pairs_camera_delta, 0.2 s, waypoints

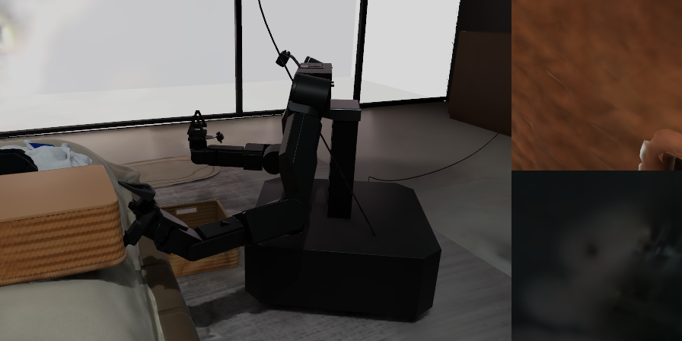R -234 -218 1784, 0 -91 -41, 1 -41 91, 64. L -314 72 966, -70 -48 -52, -57 82 2, 99. Base. Camera 941, 0 -94 -34

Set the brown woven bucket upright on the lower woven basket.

R: position x=+0 y=+0 z=+0 rotation rx=+0.0 ry=-0.1 rz=+0.0 grip=+2 | L: position x=-2 y=-8 z=-2 rotation rx=-2.3 ry=-1.8 rz=+4.2 grip=-1 | base forward=+0 left=+0 turn_left=+0.0
